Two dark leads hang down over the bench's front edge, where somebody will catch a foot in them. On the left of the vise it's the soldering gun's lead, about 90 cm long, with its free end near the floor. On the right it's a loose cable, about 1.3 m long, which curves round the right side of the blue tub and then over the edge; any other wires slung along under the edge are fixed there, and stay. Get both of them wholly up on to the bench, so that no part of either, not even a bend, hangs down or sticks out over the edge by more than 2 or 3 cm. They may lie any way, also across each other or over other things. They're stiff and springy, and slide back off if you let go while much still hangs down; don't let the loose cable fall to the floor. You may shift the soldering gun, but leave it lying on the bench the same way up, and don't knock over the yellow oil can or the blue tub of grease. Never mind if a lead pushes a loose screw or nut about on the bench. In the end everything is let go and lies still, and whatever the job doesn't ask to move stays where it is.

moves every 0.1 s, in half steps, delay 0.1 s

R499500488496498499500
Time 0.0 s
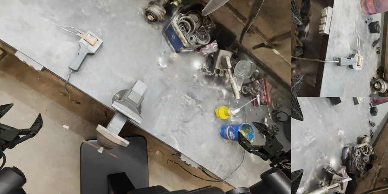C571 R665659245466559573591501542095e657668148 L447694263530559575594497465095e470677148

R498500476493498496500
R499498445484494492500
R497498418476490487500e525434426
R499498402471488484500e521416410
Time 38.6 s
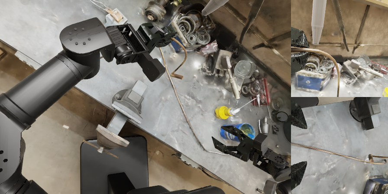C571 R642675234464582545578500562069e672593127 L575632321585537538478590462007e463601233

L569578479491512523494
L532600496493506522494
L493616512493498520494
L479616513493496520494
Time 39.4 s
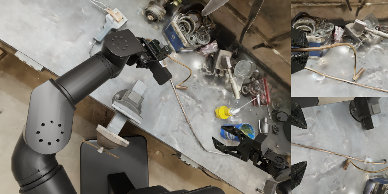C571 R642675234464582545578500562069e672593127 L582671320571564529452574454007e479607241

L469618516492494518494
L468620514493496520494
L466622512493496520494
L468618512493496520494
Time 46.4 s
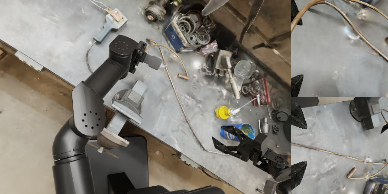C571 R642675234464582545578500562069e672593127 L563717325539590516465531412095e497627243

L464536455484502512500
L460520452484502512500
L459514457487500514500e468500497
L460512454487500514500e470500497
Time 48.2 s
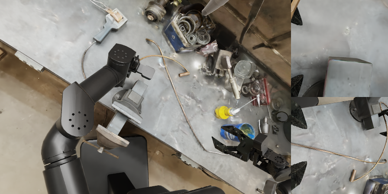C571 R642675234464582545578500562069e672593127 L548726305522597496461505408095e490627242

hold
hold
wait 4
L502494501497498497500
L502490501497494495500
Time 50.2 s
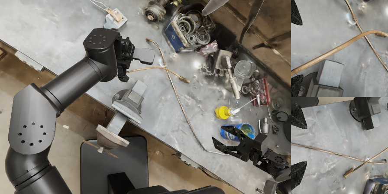C571 R642675234464582545578500562069e672593127 L546692306543590497478507403095e472614239

L491454504
L495470503
L498486500
L502492501
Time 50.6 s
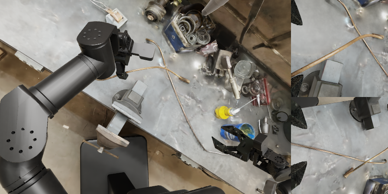C571 R642675234464582545578500562069e672593127 L544684307544590497478508403095e470610237

L504494501
L504494501
L504494501
L504496501
L502496500
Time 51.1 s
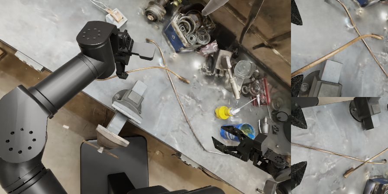C571 R642675234464582545578500562069e672593127 L544684307544590497478508403095e470610237

hold
hold
hold
hold
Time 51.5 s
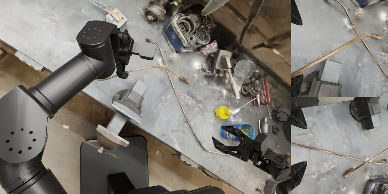C571 R642675234464582545578500562069e673593128 L544684307544590497478508403095e470609237

R497502515502496500490
R493506529502492500490
R483514564504480499492
R475522592506470499500
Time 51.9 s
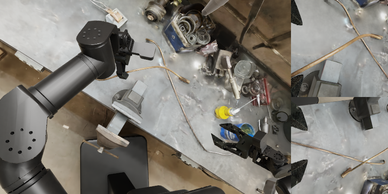C571 R641675239463582544576499565061e676595134 L544684307544590497478508403095e470609237

R464528614506464501500
R459530621504462501500
R458532625504460501500
R459530627506460501500
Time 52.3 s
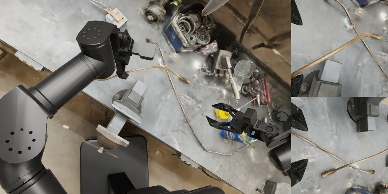C571 R636681262454580538557495582060e689602161 L544684307544590497478508403095e470609237

R458530625506462501500
R458530625506462501500
R464526607506468499500
R469524592504474499500
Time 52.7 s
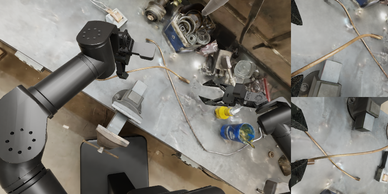C571 R630686287446579528532490594060e690612189 L544684307544590497478508403095e470609237

R476516561502482501500
R485510539502490501500
R494504518
R495502505
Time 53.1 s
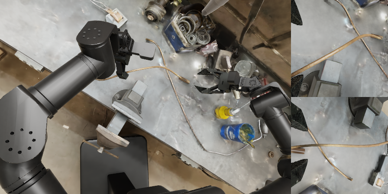C571 R627689298443579523522487597060e686617202 L544684307544590497478508403095e470609237

R498502500
hold
hold
R492508502500500500485
R488512503500500500485
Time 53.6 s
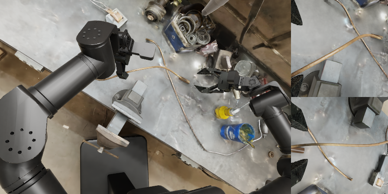C571 R626689299443579523522487597058e685617203 L544684307544590497478508403095e470609237

R479528505498500500488
R472542511500500500495
R464552511
R462556511
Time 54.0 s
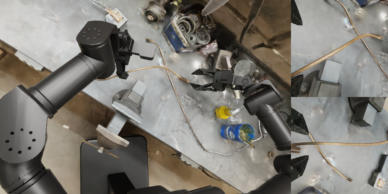C571 R622695301443579524522487597045e684620207 L544684307544590497478508403095e470609237

R465550509
R471542507
R479526505
R486518503
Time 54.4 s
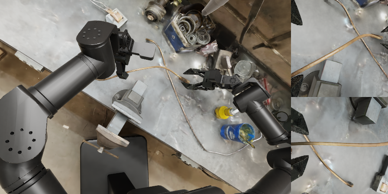C571 R616703303443579523522487597045e681624211 L544684307544590497478508403095e470609237

R494510501
R498504500
hold
hold
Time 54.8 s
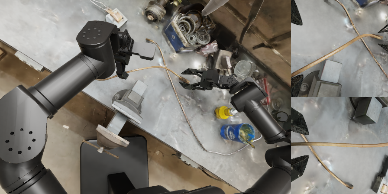C571 R614705303443579523521487597045e680624212 L544684307544590497478508403095e470609237

R500500500500500500460
R500500500500500500460
R500500500500500500465
R500500500500500500484
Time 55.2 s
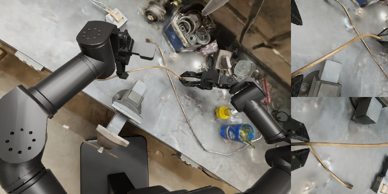C571 R614705303443579523521487597011e680624212 L544684307544590497478508403095e470609237

R500500500500500500493
R500500500500500500494
R500500500500500500493
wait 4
R506502499500500498494 L503506503
R511504495499502496494 L506510507
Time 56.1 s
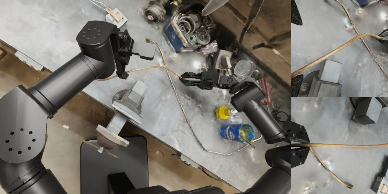C571 R615705303443579523521487597007e680624212 L544684307544590497478508403095e470610238

R526508488498502490494 L514522513502500501500
R537510485497502486494 L517532519503502503500
R547510482496504484494 L522540521503502503500
R551512479498506482494 L522544523503502503500
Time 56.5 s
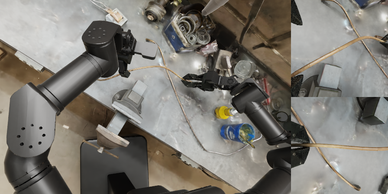C571 R620707301449583522522487597007e681623211 L547687310543590498477509403095e474612239

R552514477498506482493 L522548521
R550514476498504482494 L520550522503500503500
R552516475496504483494 L515552521503500505500
R550518476496506483494 L516552517
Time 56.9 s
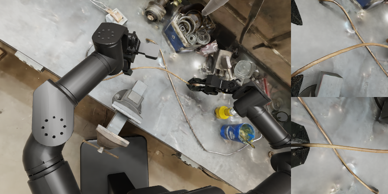C571 R630710297461589522523486596007e683621208 L552696315542591500476511404095e482616242

R550520476497506480494 L511556512501502504500
R548522476497504480494 L506558509
R543524475495504481494 L505558505501502504500
R543526475495506481493 L505558503501504504500
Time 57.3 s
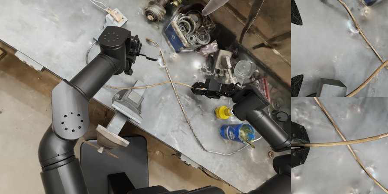C571 R639715292475594521525485596007e684620206 L554706317540592501474512404095e490622243

R541526474497506480494 L504552501
R543526473497504480494 L500544500499502504500
R536524477496504483494 L500532500
R532522480497504486494 L504520499
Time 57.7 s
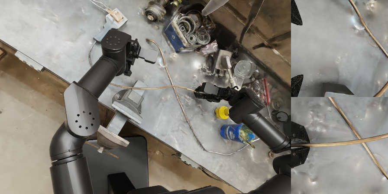C571 R648719288489597520526484595007e684621205 L555714318538593500472512405095e495627243

R517514486498502490494 L500512498
R514510488497502495494 L500508498
R505506495 L500506498
R503504497 L500504498
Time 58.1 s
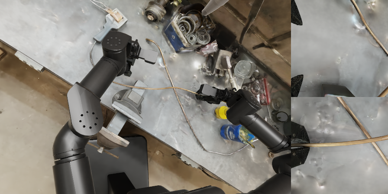C571 R651722285495598518527484595007e684621206 L555716318538593500472511405095e497628243

R503502497 L500504498
R503502497 L500504498
R503502497 L500504498
R501502498
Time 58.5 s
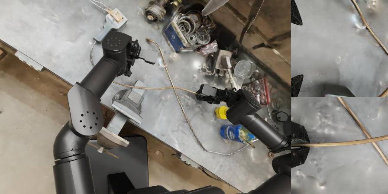C571 R651722285495598518527484595007e684621206 L555716318537593500472511405095e497628243

hold
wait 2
R502502500500500500540 L498488500
R502502500500500500540 L498478500
R500500500500500500540 L493448506
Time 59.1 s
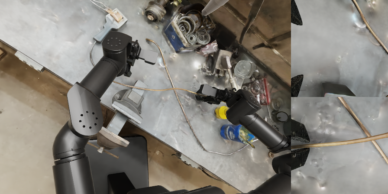C571 R652722285496598518527484595022e684621206 L555715318537593500472511405095e496627243

R498498500502500500540 L490424509
R498498500502500500540 L487402514503498497500
R496498501500500500538 L484396512
R498484499500500500525 L475394508503496495500
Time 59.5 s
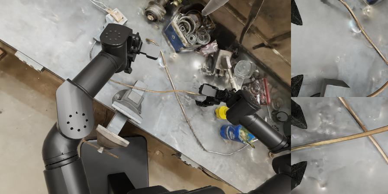C571 R652722285496598518527484595081e684621205 L552699319537593500472511404095e489618243

R500472498500500500512 L470394505504492493500
R502436493 L462400503506490490500
R505410488 L461402499505490488500
R501390485504506509500 L465416498504492491500
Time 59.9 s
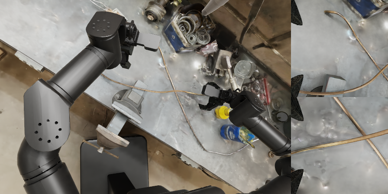C571 R652715282496599516527485595094e685618202 L545682319542591504479514403095e479610241

R496384476502512516500 L471428501504494493500
R496384466502520524500 L484452500503496495500
R487388462502526533500 L487468499503496495500
R496404466501526529500 L497484497
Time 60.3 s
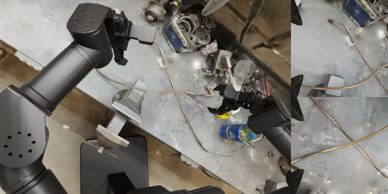C571 R649693275482597516539492592094e689611192 L540670319545589508483517403095e471605238

R497416472502522524500 L498490500
R497444480502516516500 L502494501
R502464491502510510500 L502494501
R499482496 L502494501
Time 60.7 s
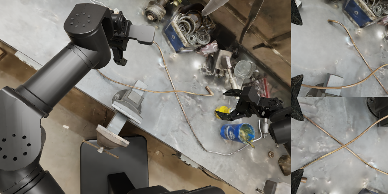C571 R648679269469593519552500586094e691608181 L539669318546588508484517403095e470605237

R502492500 L502494501
L502496501
hold
hold
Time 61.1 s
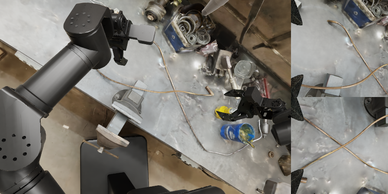C571 R648678269468593519553500585094e691608180 L540669319546588508484518403095e470604237

hold
hold
hold
hold
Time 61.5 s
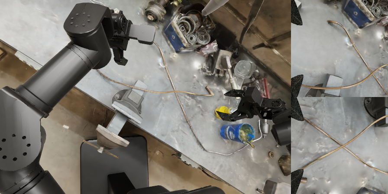C571 R648677268468593520553500585094e691608180 L540669319546588509484518403095e470604237

hold
hold
hold
hold
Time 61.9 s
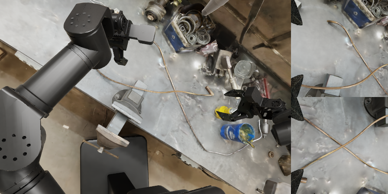C571 R648677268468593520553500585094e691608180 L540669319546588509484518403095e470604237

hold
hold
hold
hold
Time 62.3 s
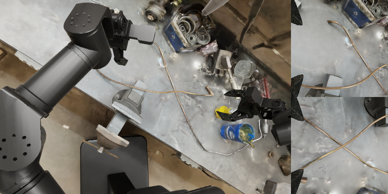C571 R648677268468593520553500585094e691608180 L540669319546588509484518403095e470604237

done
